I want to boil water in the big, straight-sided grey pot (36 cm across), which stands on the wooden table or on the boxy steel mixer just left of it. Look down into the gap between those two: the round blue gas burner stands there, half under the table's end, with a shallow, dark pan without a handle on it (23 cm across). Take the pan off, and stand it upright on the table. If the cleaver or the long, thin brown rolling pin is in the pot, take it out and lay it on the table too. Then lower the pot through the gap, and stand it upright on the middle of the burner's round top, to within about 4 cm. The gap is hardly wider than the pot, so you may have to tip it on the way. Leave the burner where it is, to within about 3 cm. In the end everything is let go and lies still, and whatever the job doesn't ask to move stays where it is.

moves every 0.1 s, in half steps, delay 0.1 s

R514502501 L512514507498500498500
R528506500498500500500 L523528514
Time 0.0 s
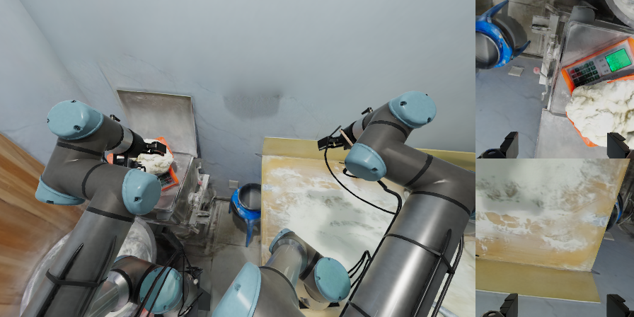C549 R587619371499586550400501496088 L423619363499586551400502494087

R558512502494502498500 L548558527494496494500
R584518502492504497500 L570584539493496491500
R624524504488504495494 L593614552489494489493
R658532505486506495494 L610634562487492487493
R684536505484506493490 L622648568485492487489
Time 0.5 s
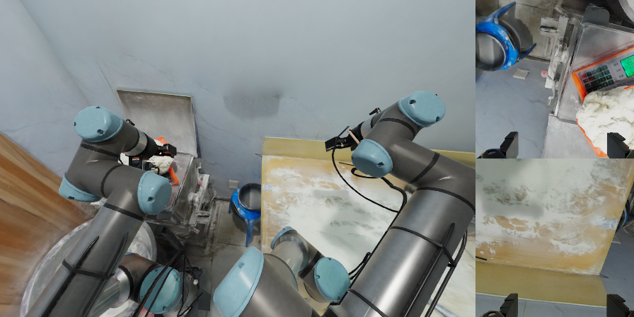C549 R599622372501588547400502498088 L432631369502588548400506492087

R702540504482506493490 L627656571485492487489
R712542505482508493490 L631660573485492485492
R718544503482508493493 L633664571483492485493
R720544503480508493492 L633664571483490485493
R722544503480508493493 L633664571483490485494
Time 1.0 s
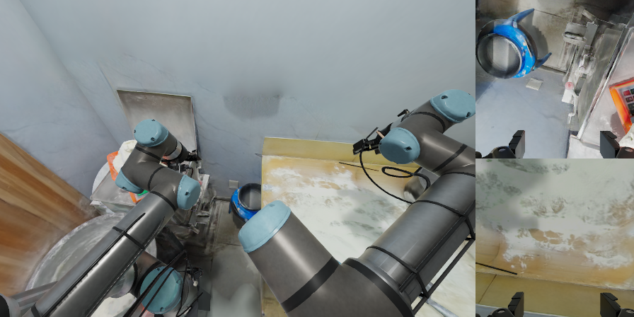C549 R629628373506592539400506501076 L451654380507591541402513487074

R722544503481508491492 L633666571483490487493
R722544503481508491493 L633666571483490487494
R722546505483508491491 L630670569483490487493
R722546505483508491493 L624674567483492487493
R722546505483508491492 L616682562483492485493
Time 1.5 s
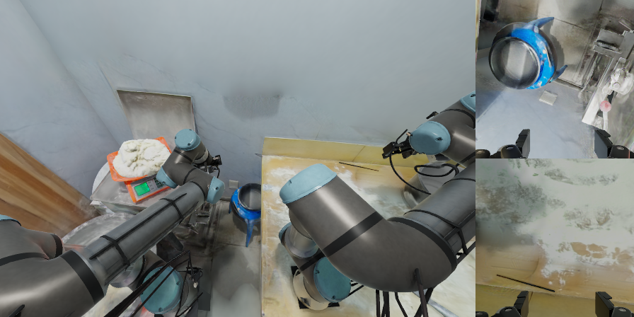C549 R662634374511595529401510505068 L471679391511594533404518481067

R722546505483508491493 L608688558483490485493
R722544505481508491492 L599694551481490485492
R722544505481508491493 L589700544481490487493
R722544505481508491491 L577704539481490487492
R722546505483508491493 L568710533481490487492
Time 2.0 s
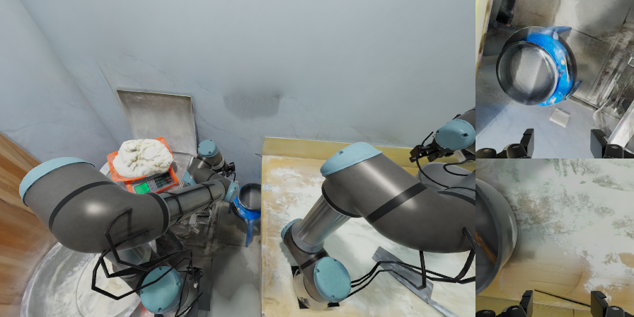C549 R696641375517597519402516508059 L487707399517595525406523474057

R722546503483508491491 L556714526481490487492
R722546503483508491493 L547718519483490487493
R710544504483508491493 L535720514483490487493
R698542504485506491494 L527722510483490487493
R662536503486506493495 L520710507483490489494
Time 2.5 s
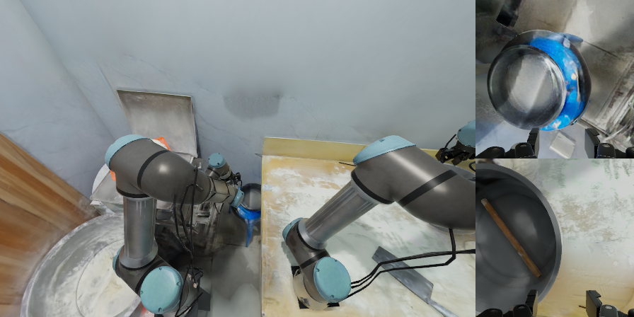C549 R728647375522597509403521510051 L494740403523596516409527467048

R630530501490504493500 L516700505483492489495
R596522501492504495500 L512666503487492491495
R572516501494502496500 L510636501488494493500
R548512501 L506590500492496495500
R530508500 L504556500496498498500
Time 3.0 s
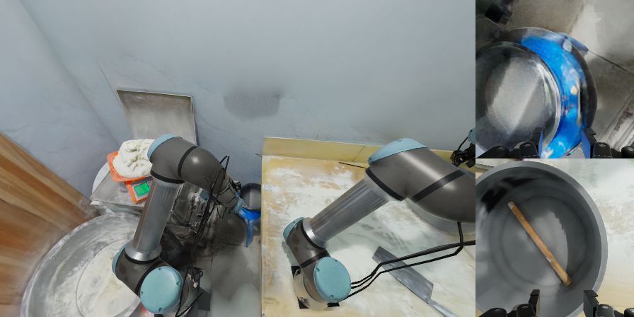C549 R745651376525597505404524511047 L497765403527596510412529462042

R516504499 L502530500
R508502499 L500516500
R504502498 L500508500
L500504500
hold
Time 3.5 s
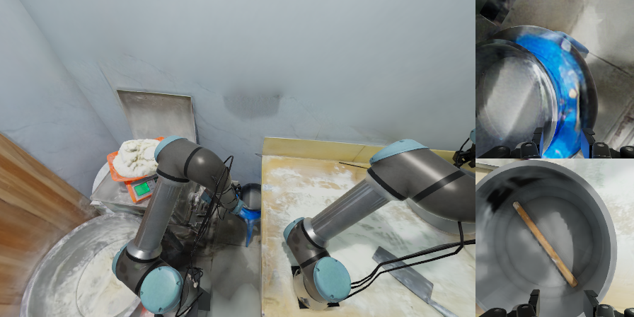C549 R747652376526597504404525511047 L497769403527596510412529461042

hold
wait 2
R511514493498490502500 L510522499498500500500
R523530486496482504500 L520544497
R544556475496466506500 L536576496496500500500
R561576464493454508500 L548604495494500500500
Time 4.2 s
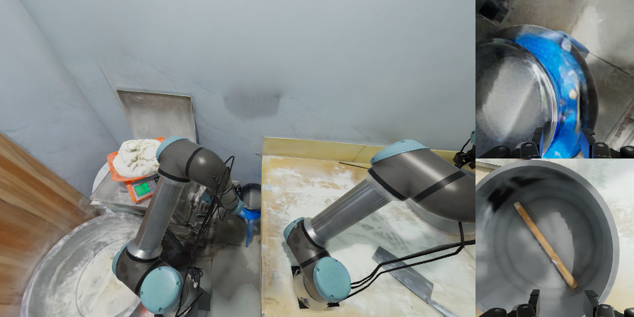C549 R749654374524597504403524506047 L498772403527596509412528461042

R573590457493444510500 L548608497
R582600451493436510500 L542606499
R581606453493436510500 L534592500
R579612457493438508500 L528582502
R571616465493442508500 L520558501500500502460
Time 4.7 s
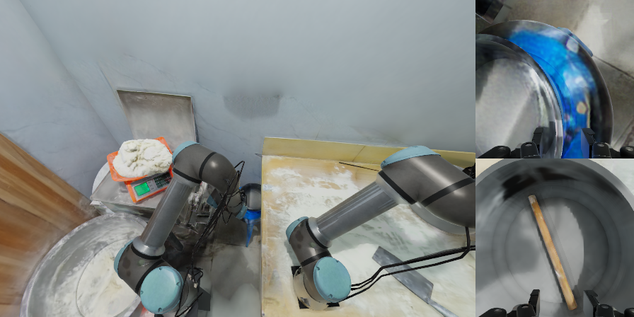C549 R760668368518598507405519476047 L504788403527596507413528460042

R564618474493448508500 L512538501500500502460
R555620484493456508500 L508522501500500502460
R547620491493462508500 L504512500
R538610499496470506500 L502506500500500500473
R530600504496476506500 L500502498500500500488
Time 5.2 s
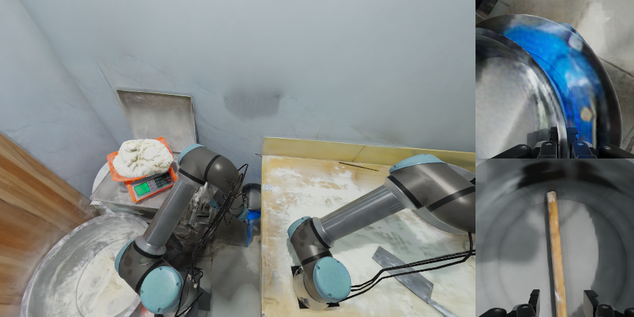C549 R769686365512599507413514452047 L506792403527596507412527460010

R520570505498484504500 L500500498500500500490
R512546505498490502500 L500500498500500500490
R508524505 L500476498500500500490
R504512502 L500454498
R502506502 L476430500502502500490
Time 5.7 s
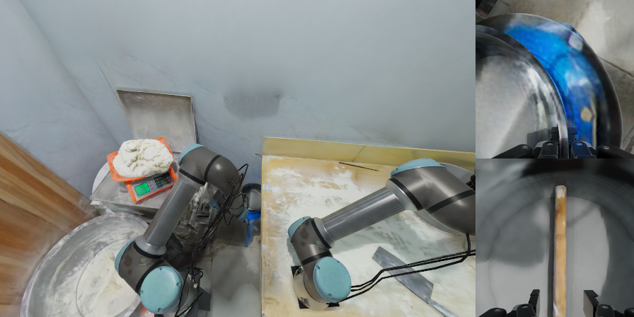C549 R771694365510599507416512447047 L506792403527596507412527460010

L454410505504500498490
L401414509506500498490
L359424512506500498490
L343416513508500499490
L341406513508500499490
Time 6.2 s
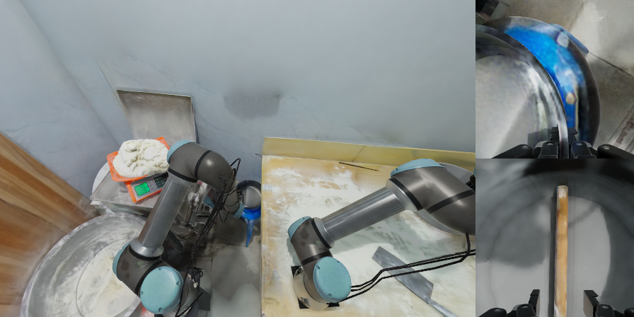C549 R771695365510599507417512446047 L493780404527596509413528460010

L375398509508500499490
L411394506506500498490
L446418502
L470442502
L486464501
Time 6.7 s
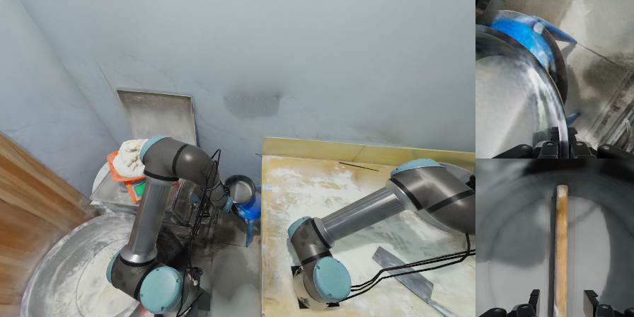C549 R771695365510599506417512446047 L478767405527595512413530461010

L494480502
L498488502
L498492502
L500494502
L500496500
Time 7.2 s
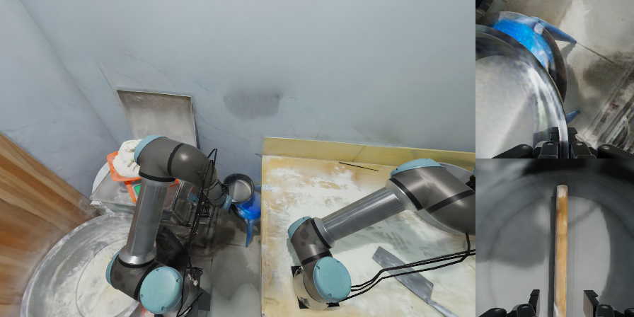C549 R771695365510599506417512446047 L477765405527595512413530461010

hold
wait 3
R504524500498500502500 L500480500
R504548502498500504500 L500460500
R508590503496500506500 L500418500
R510626505495500510500 L498384500
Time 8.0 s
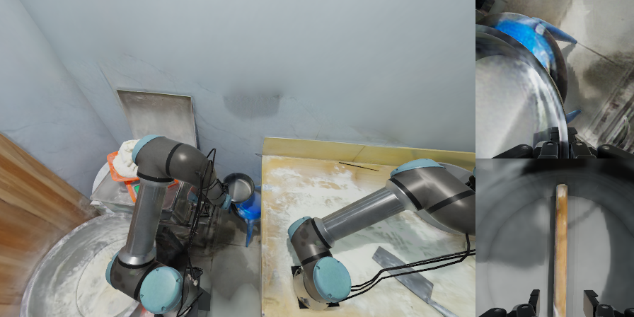C549 R771698365509599506416511446047 L477761405528595512413530462010

R510632505495500508500 L498348502500498502490
R510630505496500506500 L496322500
R508612505 L496306500500496502490
R506598504 L496296500
R504572504500500502460 L504292498498494502490
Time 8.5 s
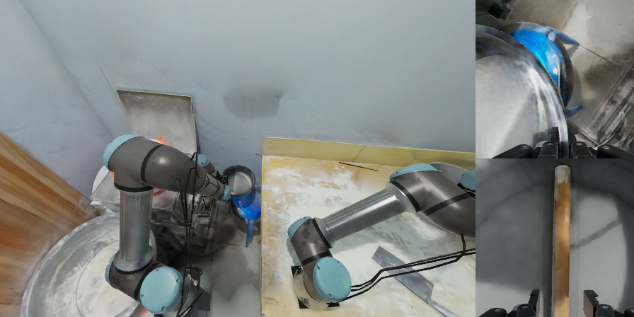C549 R773716366506600504416507446047 L477737405527596512413530461010

R502548504500500502460 L512288499
R500530502500500500460 L546304497
R500518502 L580318495
R500510502500500500461 L625364495
R498508502500500500476 L659402493
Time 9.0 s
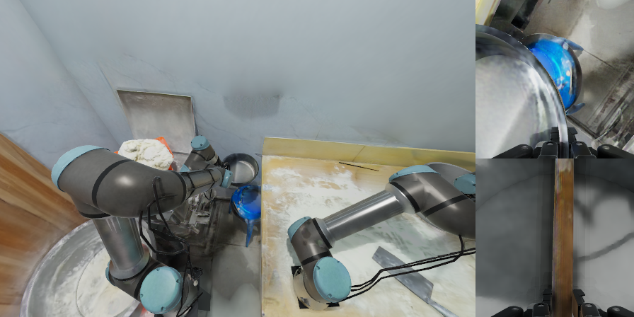C549 R773721366506600504416507446021 L483708405526596512414529459010

R496506500500500502479 L685442491
R496504500500500502479 L699470490
R496486500500500502479 L707488488
R496466500 L711502488
R494432500 L713508489
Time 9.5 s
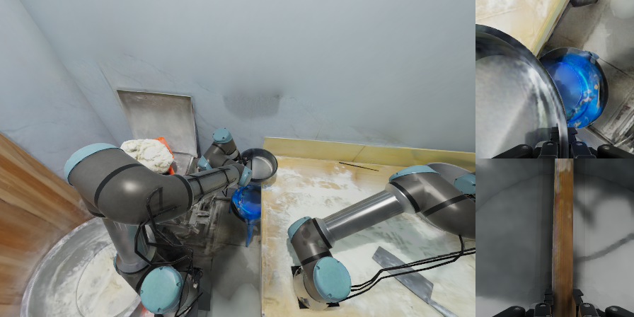C549 R773721366505600504416507446021 L511701404526596512414529459010

R494398498502500498490 L713510489
R492362495502500494490 L701526490
R487340491505500492490 L689540489
R483324487505500492490 L643558492
R481316487505500492490 L603572495
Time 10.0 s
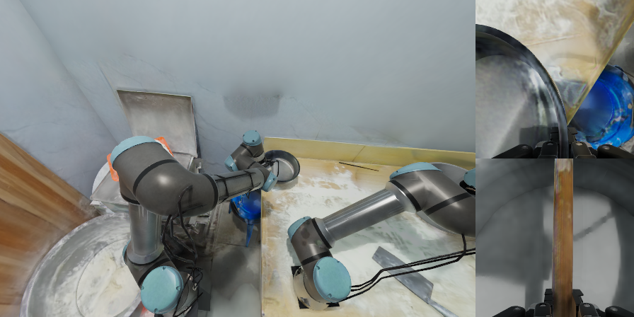C549 R772703365507600505416509446021 L541704402526596512414529459010

R481328487505500492490 L562570496
R483340489505500492490 L534564498
R487368491504500494490 L518546499
R489394491502500494490 L510530501
R492428493 L504520500
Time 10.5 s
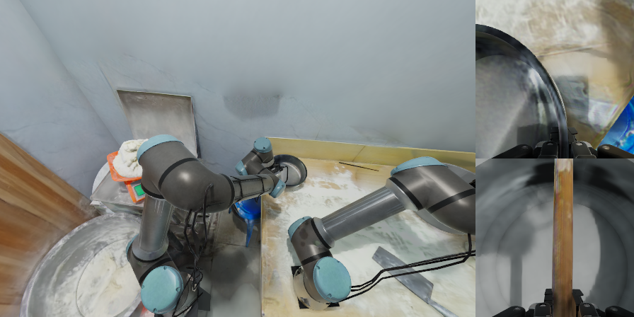C549 R769682364510599507416512447021 L549712402526596512414529459010

R494454496 L502512500
R496472498 L500508500
R498484498 L500506500
R500488498 L500504500
R500492500
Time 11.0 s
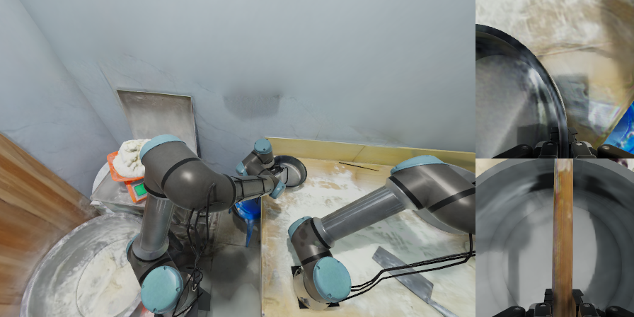C549 R768676363511599507416514447021 L549714402526596512414529459010

R500494500
R500496500
hold
hold
hold
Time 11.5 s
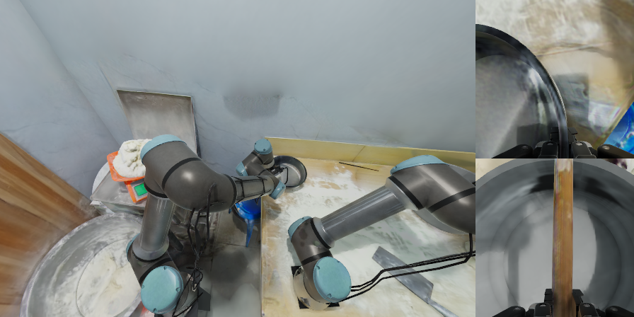C549 R768675363512599507416514447021 L549714402526596512414529459010

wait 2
R478502500 L500498500500498500530
R456502501500500504490 L500498500500498500530
R410502502498500506490 L500498500500498500530
R373500503495500508490 L500498500500498500530
R335500505495500508490 L500498500500500500519
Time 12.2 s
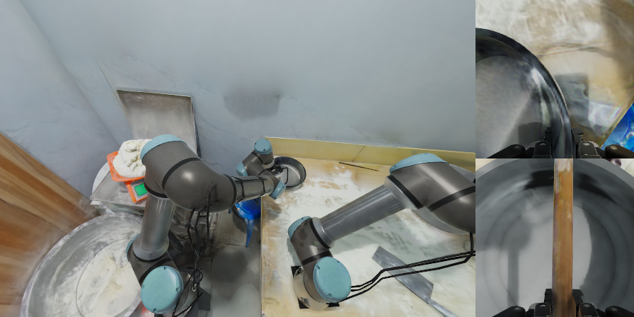C549 R762675363510599507416512447021 L549714402526596512414529458036

R309500505493500510490
R293506504493500510490 L492476495
R283510505493500512490 L486454493
R283532503493500512490 L469418486
R287550503493500512490 L453390481502502500500
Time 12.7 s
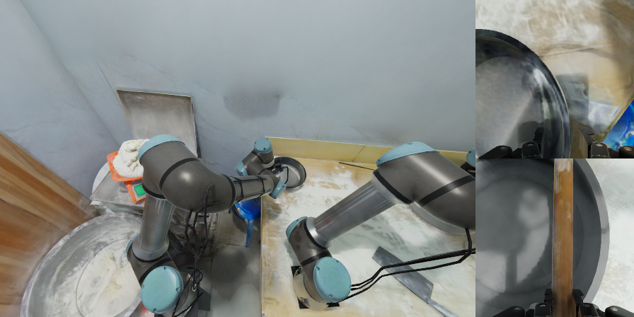C549 R732675364505600504416506446021 L548710401526596513414529458040

R305588503493500510490 L420378472506504504500
R323618502493500508490 L390374464512506507500
R360654502496500506490 L363378457515508511500
R390678500496500506490 L343382451517510511500
R426688501 L331386448519512513500
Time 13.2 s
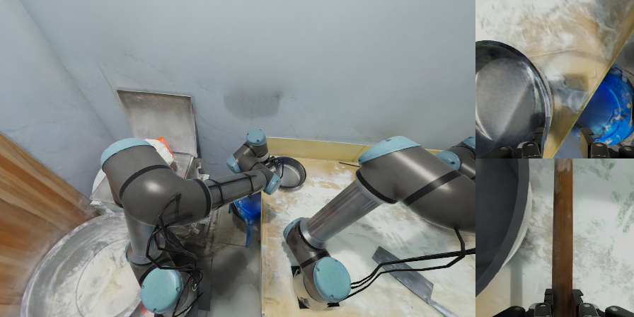C549 R706691365501600501416501446021 L534691396524596517412528462040

R452690499 L325388448519512513500
R472668500 L321390446519512515500
R484642499 L321392446519512515500
R490610499 L321392446519514517500
R494588500 L321392446519514517500
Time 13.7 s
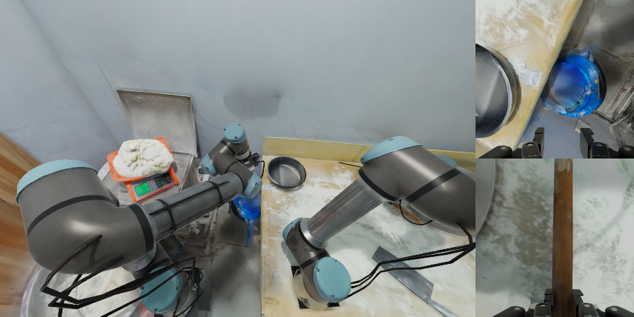C549 R701716365500600500416500446021 L508674389518595525408526470040

R496560500 L319392446519514517500
R498540500 L319392446519512517500
R498524500 L319392446517512517500
R498514500 L321390446517512517500
R498508500 L321390444517512517500
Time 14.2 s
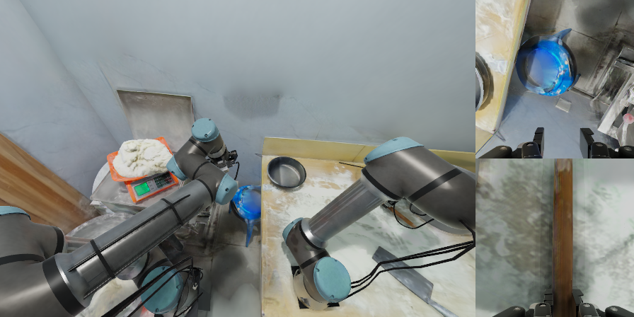C549 R701722365500600500416500446021 L481657381512593534404520479040

R498506500 L321390444517512517500
R498504500 L321390444517512517500
R498504500 L321390444519512517500
L321388446519512517500
L321388446519512519500
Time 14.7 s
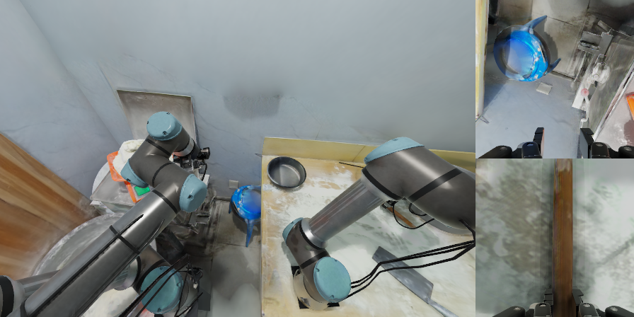C549 R700723365500600500416499446021 L454640373506591542402513486040

L329392446517512519500
L337396449515510519500
L363412457513510515500
L388428464509508513500
L418446472507506509500
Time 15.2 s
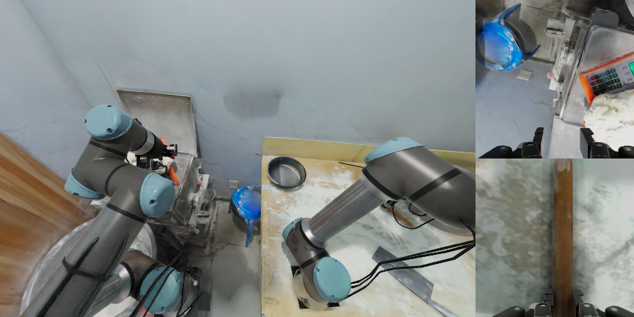C549 R700723365500600500416499446021 L430625366501587549400505492040

L437460480506504506500
L461474487504502504500
L476484492
L488492495
L494496498
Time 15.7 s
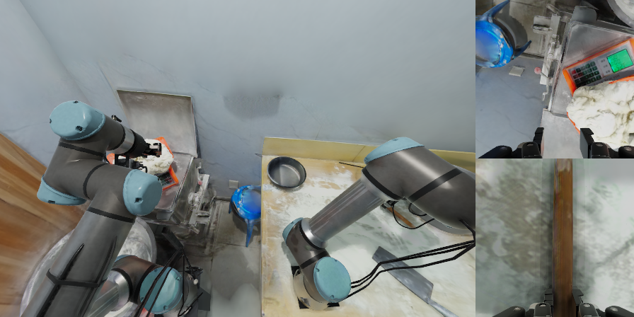C549 R700723365500600500416499446021 L423620363499586551400502494040

hold
hold
hold
hold
hold
R500498500500500500525
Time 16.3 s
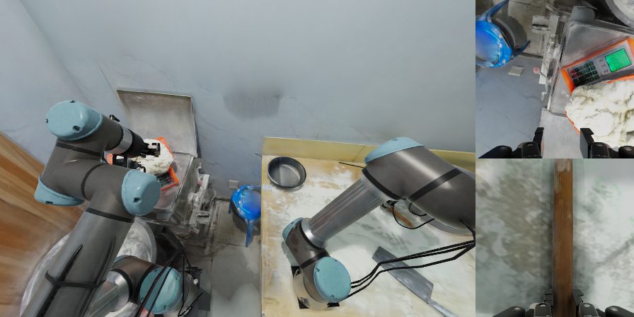C549 R700723365500600500416499446021 L423619363499586551400502494040

R500498500500500500525
R500498500500500500525
R500498500500500500525
R500498500500500500523
R500498500500500500508
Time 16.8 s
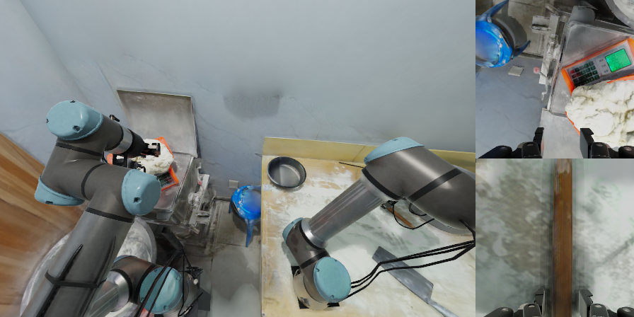C549 R700723365500600500416499446042 L423619363499586551400502494040

R500478500
R500458500
R500424500500502498500
R500394500
R500366500500512496500
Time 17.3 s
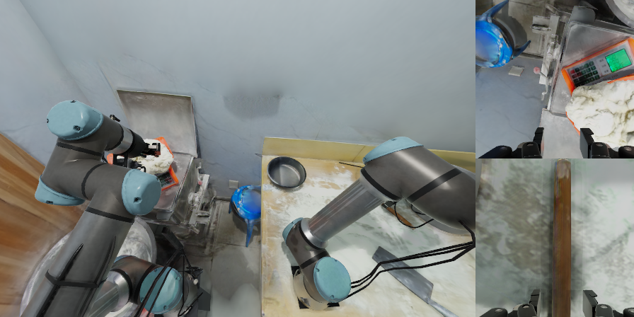C549 R700717365500600500416500446046 L423619363499586551400502494040

R500346500501520492500
R504328500501534488500
R506318500503544486500
R524314502503552482500
R540314503505560480500
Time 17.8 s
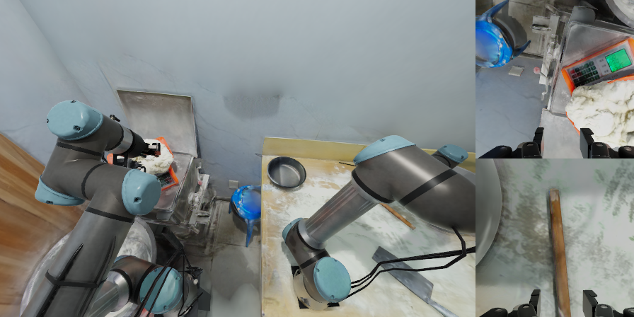C549 R701692365505600500409505460046 L423619363499586551400502494040

R578342507505562478500
R612368510507564478500
R634422511507558480500
R646468512507552482500
R624512508507540486500
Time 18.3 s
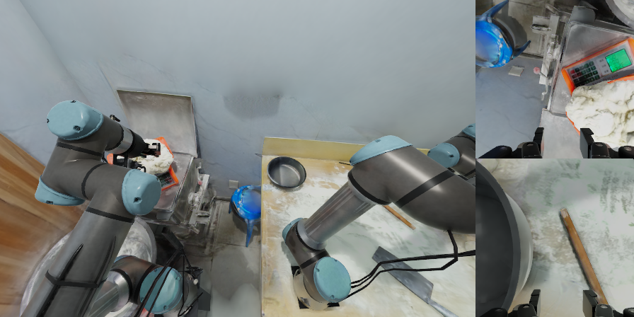C549 R713673366515599500402515487046 L423619363499586551400502494040

R598540507505528490500
R564542504502516494500
R538534503502508498500
R520522501
R510512501
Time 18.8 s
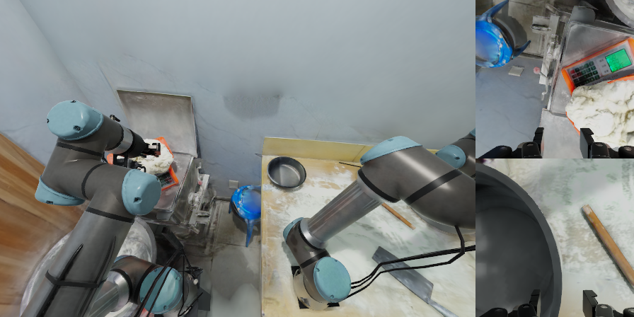C549 R727676367520598500402520501046 L423619363499586551400502494040

R504508500
R502506500
R502504500
hold
hold
